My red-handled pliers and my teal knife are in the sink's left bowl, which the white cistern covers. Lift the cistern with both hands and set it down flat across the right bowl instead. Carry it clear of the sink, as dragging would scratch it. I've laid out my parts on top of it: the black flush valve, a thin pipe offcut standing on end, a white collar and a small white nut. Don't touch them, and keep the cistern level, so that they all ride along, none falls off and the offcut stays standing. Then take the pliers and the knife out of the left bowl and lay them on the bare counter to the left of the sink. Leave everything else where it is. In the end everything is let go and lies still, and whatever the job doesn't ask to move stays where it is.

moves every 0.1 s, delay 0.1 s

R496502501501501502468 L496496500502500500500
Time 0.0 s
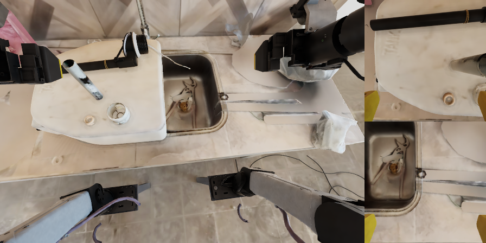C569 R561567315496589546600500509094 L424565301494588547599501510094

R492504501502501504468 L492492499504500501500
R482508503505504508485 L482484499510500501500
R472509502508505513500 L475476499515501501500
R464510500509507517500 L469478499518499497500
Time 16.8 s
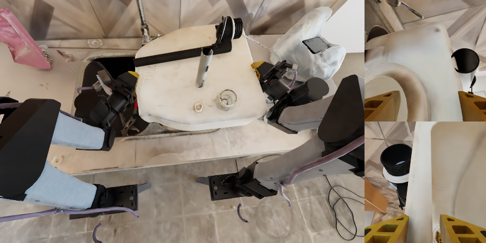C569 R563597340434497575504600508025 L466608332549503587520402493051

R498525496490497508490 L506517503497501498500
R498525495488497508490 L506516503497501498500
R498524495488497508490 L506514503497501498500
R498522495488497508490 L506512502497501498500
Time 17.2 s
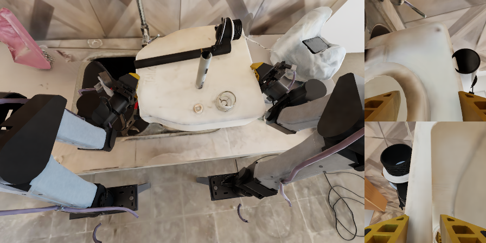C569 R563598340434496575504599509025 L466610332549504587520402493051

R498522495488497508490 L506512502497501498500
R498521495488497508490 L506512502497501498500
R498521495488497508490 L506512503497501498500
R498521495488497508490 L506512502497501498500
R498521495488497508490 L505512502497501498500
R498521495489497508490 L505512502497501498500
R498521495489497508490 L506512502497501498500
R498522495488497508490 L506512503497501498500
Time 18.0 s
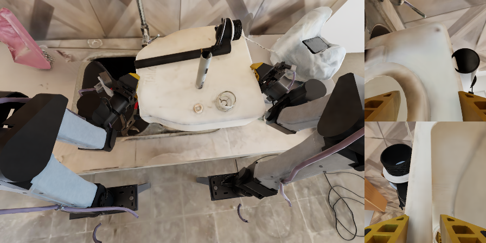C569 R563599340434496575504599509025 L466610332549503587519402492051

R497522495488497508490 L505512503497501498500
R498523496487497508490 L505512503497501498500
R498525497487497509490 L505513504497501498500
R497526498486497509490 L505514505497501498500
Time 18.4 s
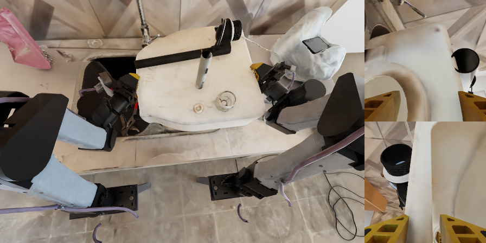C569 R563599340434496575504600508025 L466610332549503587519402493051

R497527498486497509490 L505514505497501498500
R497528499486497509490 L505515506496501498500
R497529500486497509490 L505516507496501498500
R497527500486497509490 L505515507496501498500
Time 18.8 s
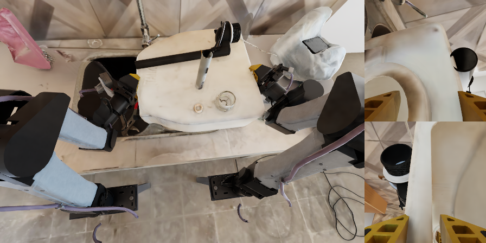C569 R563602341434498575502600505025 L466611332549503587519402493051

R496526500487497508490 L505515508496501498500
R496524500487497508490 L504515508496501498500
R496523500488497508490 L504515509496501498500
R496524499488497508490 L504515509496501498500
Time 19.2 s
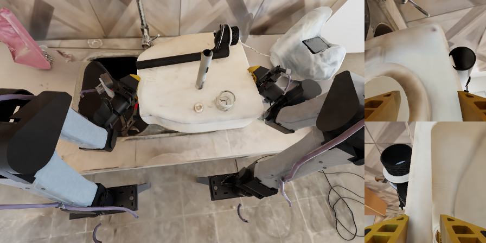C569 R563604341434500575501600501025 L466612332549504587519402494051

R496525500488497508490 L504515509497501498500
R496524499488497508490 L504515509496501498500
R495523499489497508490 L504515509496501499500
R495522498489498507490 L504515509496501499500
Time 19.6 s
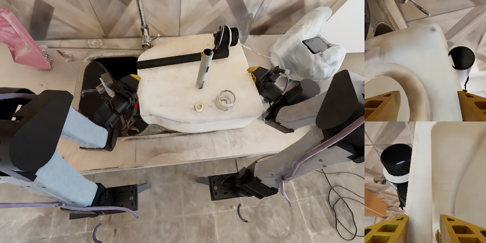C569 R564606342434500575500600500025 L466612332550504587519402494051

R495522498489498508490 L504515509496501499500
R495522497489498507490 L504515508496501499500
R495522497489498507490 L504515508496501499500
R495522497489498507490 L504515508496501499500
R495522497489498507490 L504515508496501499500
R495522497489498507490 L504515508496501499500
R495522497489498507490 L504515508496501499500
R498523497489498507490 L501516506495501499500
R501525497489498507490 L497517504495501498500
R502525497489498507490 L496517504495501498500
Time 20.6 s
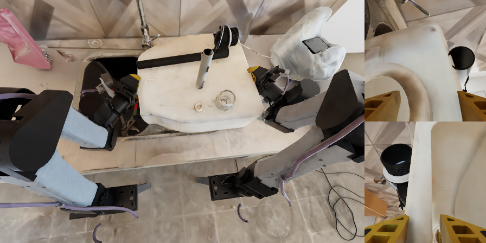C569 R564606342433500575500600500025 L466612332550504587519402494051

R502526497489498507490 L495518503495501498500
R502526496489498507540 L495518504495499499530
R502525496489499507540 L495518505495498499530
R504527497488500508534 L492521507493496499515
